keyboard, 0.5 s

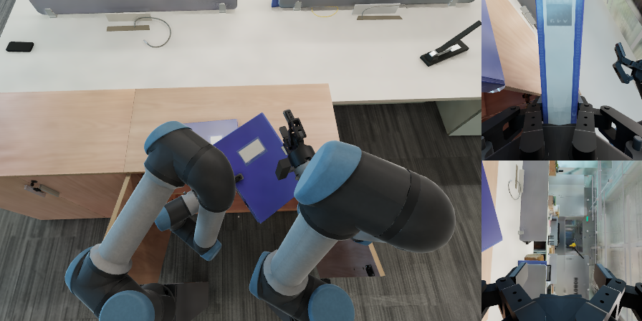R 128 706 435, -32 0 95, 0 -100 0, 85. L -20 909 326, 86 6 51, 24 -92 -30, 34. Camera 1442, 0 92 40, 100 1 0

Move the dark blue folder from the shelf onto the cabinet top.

L> a43 r71 w91 k5 q6 l6 x34
